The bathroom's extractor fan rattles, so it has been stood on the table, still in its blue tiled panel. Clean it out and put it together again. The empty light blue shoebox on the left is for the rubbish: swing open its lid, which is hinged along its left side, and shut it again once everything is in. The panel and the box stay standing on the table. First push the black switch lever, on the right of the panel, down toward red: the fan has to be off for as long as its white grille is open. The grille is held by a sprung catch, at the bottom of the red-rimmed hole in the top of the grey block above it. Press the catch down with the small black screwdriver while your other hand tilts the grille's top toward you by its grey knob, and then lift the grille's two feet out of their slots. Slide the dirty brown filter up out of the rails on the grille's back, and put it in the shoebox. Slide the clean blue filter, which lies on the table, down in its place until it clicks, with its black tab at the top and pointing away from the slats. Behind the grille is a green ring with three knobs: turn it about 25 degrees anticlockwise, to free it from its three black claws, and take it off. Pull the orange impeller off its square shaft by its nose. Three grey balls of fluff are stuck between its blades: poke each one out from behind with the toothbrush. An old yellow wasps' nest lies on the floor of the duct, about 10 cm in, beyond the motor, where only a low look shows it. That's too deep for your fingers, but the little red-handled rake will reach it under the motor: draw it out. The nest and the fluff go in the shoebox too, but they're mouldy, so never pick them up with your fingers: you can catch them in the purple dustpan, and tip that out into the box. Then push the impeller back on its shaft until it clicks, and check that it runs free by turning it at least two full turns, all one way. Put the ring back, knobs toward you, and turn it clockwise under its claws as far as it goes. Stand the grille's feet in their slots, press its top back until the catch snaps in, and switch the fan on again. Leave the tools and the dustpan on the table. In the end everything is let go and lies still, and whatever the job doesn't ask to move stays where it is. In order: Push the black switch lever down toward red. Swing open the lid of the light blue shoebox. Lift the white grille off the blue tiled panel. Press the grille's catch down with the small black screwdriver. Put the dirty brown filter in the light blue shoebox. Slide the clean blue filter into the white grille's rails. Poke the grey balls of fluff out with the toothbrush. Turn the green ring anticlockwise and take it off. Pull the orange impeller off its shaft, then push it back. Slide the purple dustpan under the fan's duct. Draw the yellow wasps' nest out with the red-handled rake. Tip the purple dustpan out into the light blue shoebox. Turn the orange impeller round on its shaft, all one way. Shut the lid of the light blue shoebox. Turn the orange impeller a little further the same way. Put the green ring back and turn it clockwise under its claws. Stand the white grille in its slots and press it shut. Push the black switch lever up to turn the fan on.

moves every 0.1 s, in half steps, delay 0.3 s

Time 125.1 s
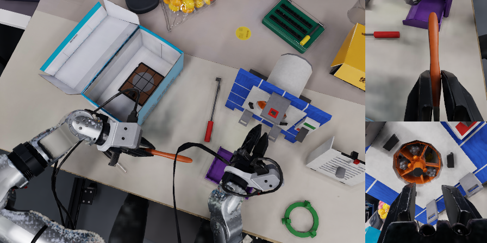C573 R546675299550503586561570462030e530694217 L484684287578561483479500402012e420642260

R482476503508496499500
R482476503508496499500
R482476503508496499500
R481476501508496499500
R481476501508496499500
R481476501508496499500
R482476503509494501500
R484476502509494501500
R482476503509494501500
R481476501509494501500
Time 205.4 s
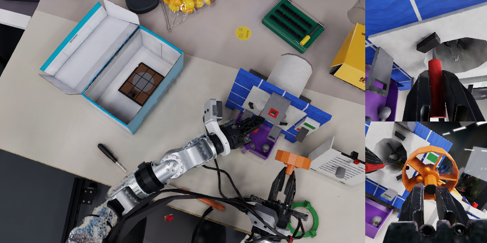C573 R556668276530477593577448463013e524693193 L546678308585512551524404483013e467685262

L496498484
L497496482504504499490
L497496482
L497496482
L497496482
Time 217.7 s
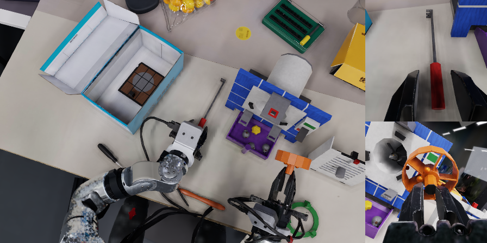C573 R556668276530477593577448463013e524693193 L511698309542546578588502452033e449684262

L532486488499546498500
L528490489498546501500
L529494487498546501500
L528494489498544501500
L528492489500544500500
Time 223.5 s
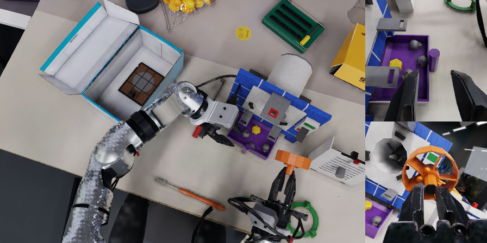C573 R556668276530477593577448463013e524693193 L533689297574555461453500412033e467658281

hold
L514512492
L523524487
L520524490
L515526494
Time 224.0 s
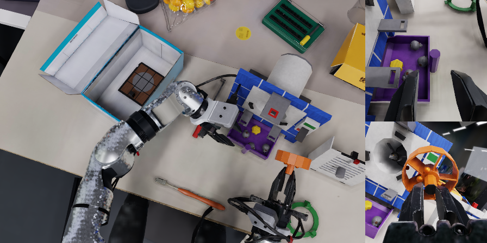C573 R556668277530477593577448463013e524693193 L533689297574555461453500412033e467658281

L512526493501500502500
L513526490
L509522495
L504516499
L506516498
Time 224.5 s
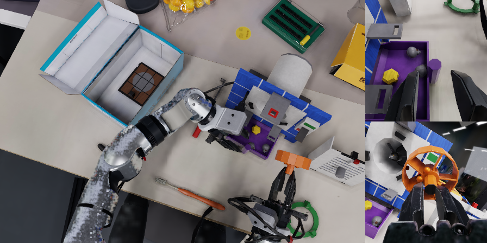C573 R556668277530477593577448463013e524693193 L538693294574554459451500413033e471660279

L507516495
L510516494
L509516495
L505514496
L500510500
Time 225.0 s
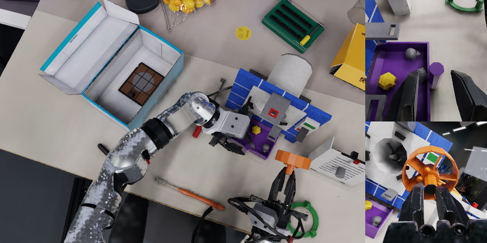C573 R556668277530477593577448463013e524693193 L540695293574554459452500413033e474661278

L498508501
L499508498
L499506498
L499506498
L499506498
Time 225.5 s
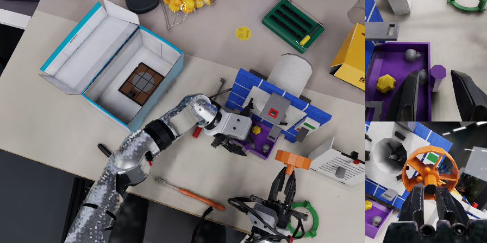C573 R556668277530477593577448463013e524693193 L541696292574554460452500412033e475661278

L497506499
L497506499
L497506499
L497506499
L499506498
L499504498
L499504498
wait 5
L500502500498500501466
L498500501498500501466
L499500503500500500480
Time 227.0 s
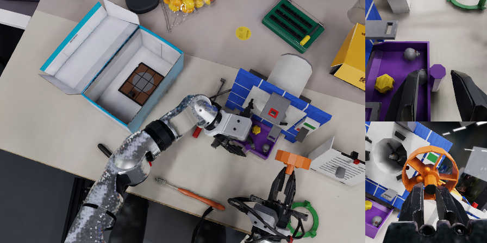C573 R556668277530477593577448463013e524693193 L541697292573555460452500412033e475661278

L499500503500500500487
L499498503500500500487
L499498503500498500487
L490494487
L483488468504500499490
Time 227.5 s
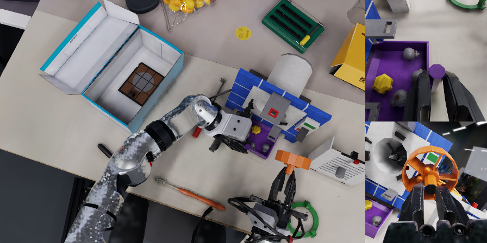C573 R556668277530477593577448463013e524693193 L541697292573555459451500413014e474661278

L476484445505502496490
L478482427506502493490
L479474429507490497490
L481468434509476501490
L475466447507464502490
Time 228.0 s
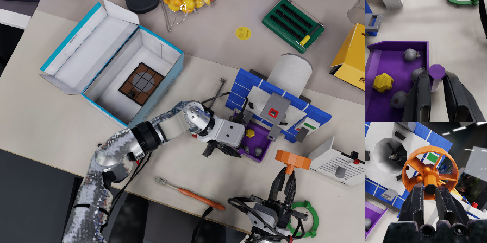C573 R556668277530477593577448463013e524693193 L536697288574556463453502412014e464663279

L468470457504460500490
L462472474502456499490
L462472485501456497490
L459472499502456495490
L459472510502454495490
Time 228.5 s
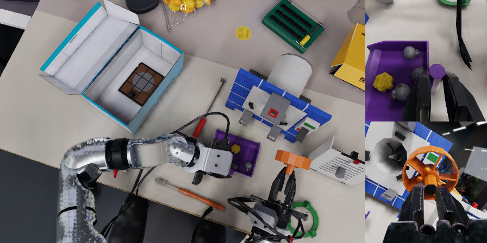C573 R556668277530477593577448463013e524693193 L529694277578560482474506404014e449665278

L462468523504454494490e479524478
L465464531502454493490e486522482
L467460547503454492490
L468458555503452492490
L474456566503454490490
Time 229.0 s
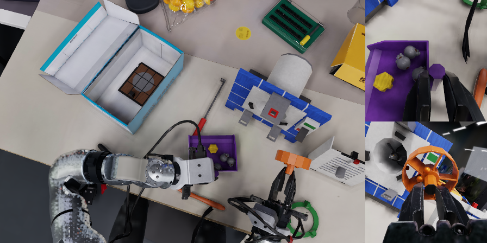C573 R556668277530477593577448463013e524693193 L520690277579560510507507400013e442668274

L479456573501454491490
L486466559500466494490
L492464561499470492490
L492464568499470492490
L493462571501468491490
